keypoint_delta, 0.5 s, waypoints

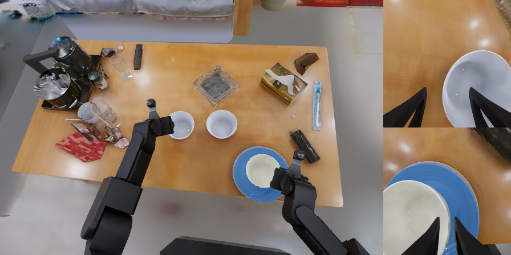R 212 847 157, -5 89 46, 94 20 -28, 19. L -202 865 367, 20 87 44, 97 -24 4, 58. Base. Camera 932, -10 92 38, 99 11 0

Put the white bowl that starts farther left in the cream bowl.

R520460491485497503515503493 L497503501442516496554488500 B500500500
